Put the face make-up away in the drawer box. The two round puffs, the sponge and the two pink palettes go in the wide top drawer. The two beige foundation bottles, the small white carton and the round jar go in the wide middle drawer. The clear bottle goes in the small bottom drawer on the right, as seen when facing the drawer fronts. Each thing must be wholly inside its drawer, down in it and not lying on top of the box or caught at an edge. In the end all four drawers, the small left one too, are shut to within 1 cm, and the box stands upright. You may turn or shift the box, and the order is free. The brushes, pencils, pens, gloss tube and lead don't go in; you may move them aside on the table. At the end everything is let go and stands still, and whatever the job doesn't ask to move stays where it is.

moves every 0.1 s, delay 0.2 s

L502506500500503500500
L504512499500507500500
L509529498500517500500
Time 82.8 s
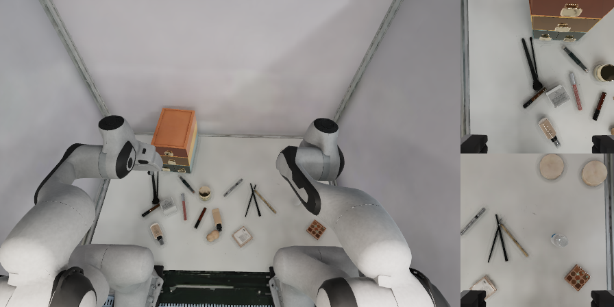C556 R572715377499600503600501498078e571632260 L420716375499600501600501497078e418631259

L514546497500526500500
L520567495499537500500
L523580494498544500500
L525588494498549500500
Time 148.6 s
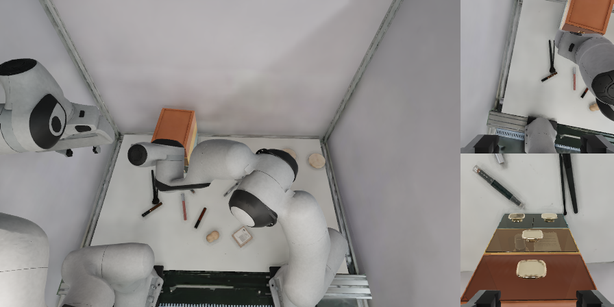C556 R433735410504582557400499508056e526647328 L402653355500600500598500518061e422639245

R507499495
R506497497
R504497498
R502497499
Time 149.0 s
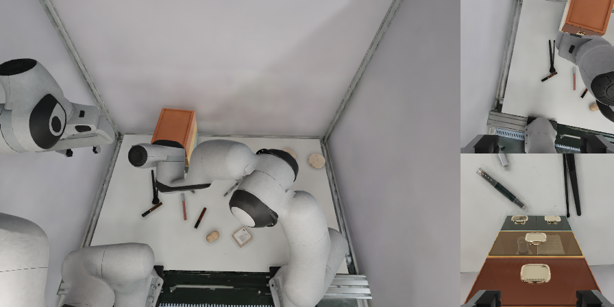C556 R435735409505582557400500509056e527646327 L402653355500600500598500518061e422639245

hold
hold
hold
hold
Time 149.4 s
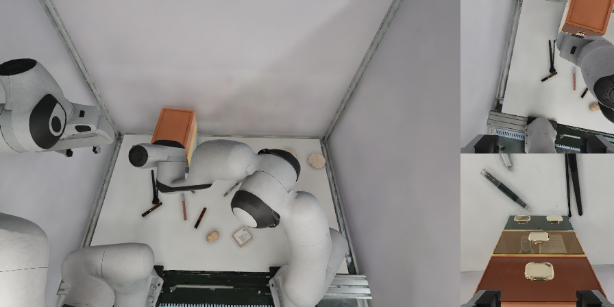C556 R435734408505582557400501509056e527645327 L402653355500600500598500518061e422639245

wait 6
R499507505
R499512510
R499524518
R498533526
R495535528
R493533528
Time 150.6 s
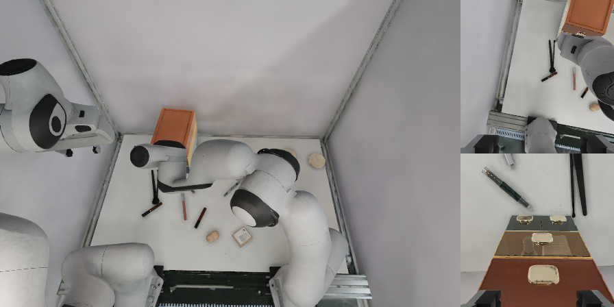C556 R437738410507582557400502509056e527647328 L402653355500600500598500518061e422639245

R491526525
R490520521
R490511515501499503500
R490505511501499503500
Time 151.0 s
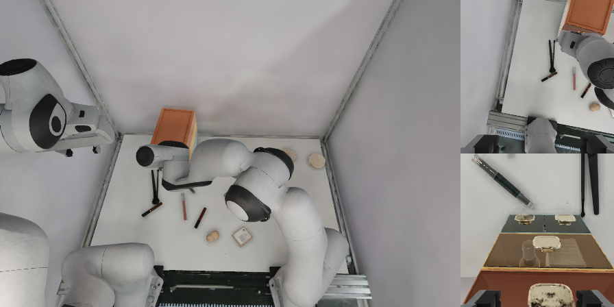C556 R438747416508582556400503510056e524651332 L402653355500600500598500518061e422639245

R492502509
R492501509
R493502508
R493502507
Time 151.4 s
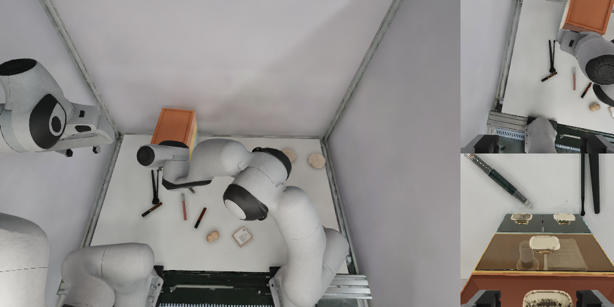C556 R437748417507582556400502509056e523653334 L402653355500600500598500518061e422639245

R494503506
R496503504
R497501502
hold
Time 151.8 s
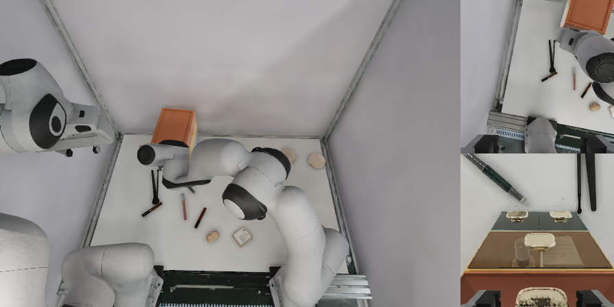C556 R436749418505582557400500509056e523654334 L402653355500600500598500518061e422639245

hold
R500498499
hold
hold
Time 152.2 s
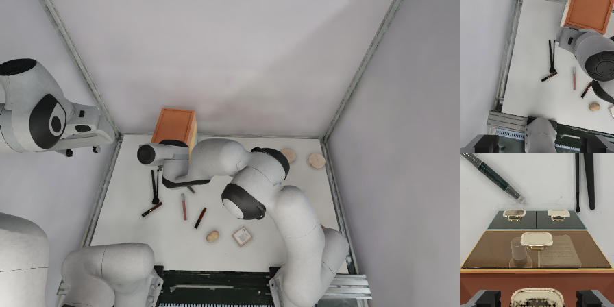C556 R435749419505582557400500509056e522655335 L402653355500600500598500518061e422639245

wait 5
R501499499500500499495
R501499499500500500495
R501499499500500500493
R501499499500500500493
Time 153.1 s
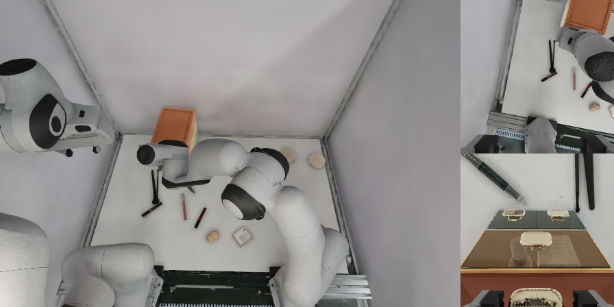C556 R435749419505582557400500509049e522655335 L402653355500600500598500518061e422639245

R501499499500500500493
R501499499500500500493
R501499499500500500495
R501499499500500500493
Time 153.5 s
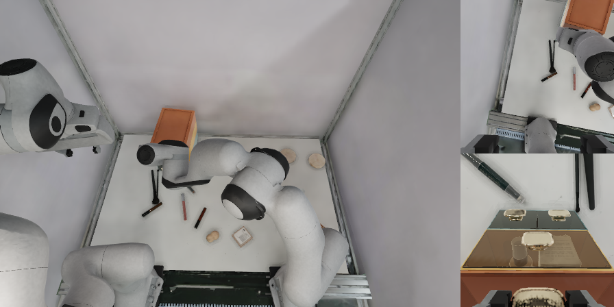C556 R435749419505582557400500509039e522655335 L402653355500600500598500518061e422639245

R501499493500500500495
R500499487500500500495
R499499476500500500506
R498499467
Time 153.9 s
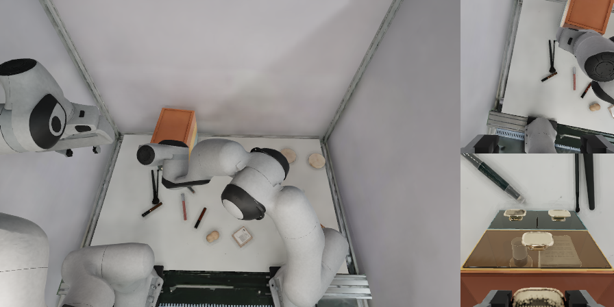C556 R435749419505582557400500509039e522654334 L402653355500600500598500518061e422639245

R497499456
R496499447
R496499441
R496499438
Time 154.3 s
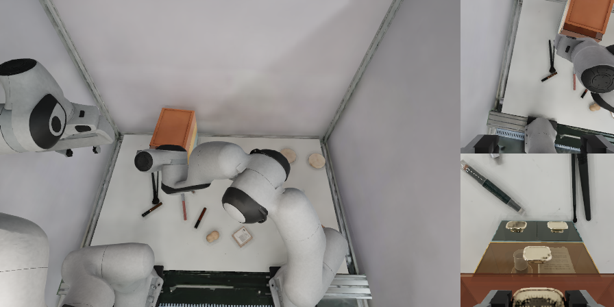C556 R434749409505582557400500509039e523651330 L402653355500600500598500518061e422639245

R496499437
R497499437
R497499438
R497499440
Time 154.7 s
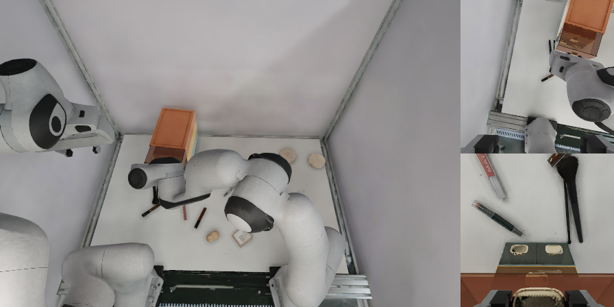C556 R432749392505582557400500509039e523647324 L402653355500600500598500518061e422639245

R499499451
R500499462
R501499478
R503498489
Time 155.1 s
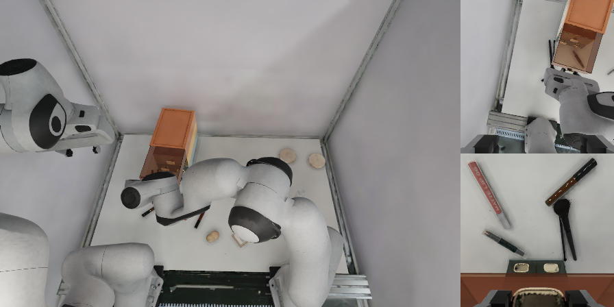C556 R431749376505582557400500509039e524644318 L402653355500600500598500518061e422639245

R503498496
R503498497
R503498497
R503498498
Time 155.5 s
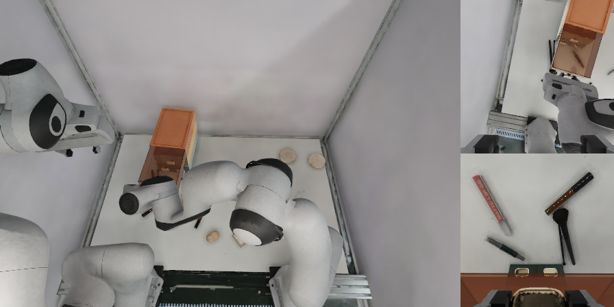C556 R431749374505582557400500508039e524643317 L402653355500600500598500518061e422639245

R503498498
R503498499
R502498500
R502499501
R501499502
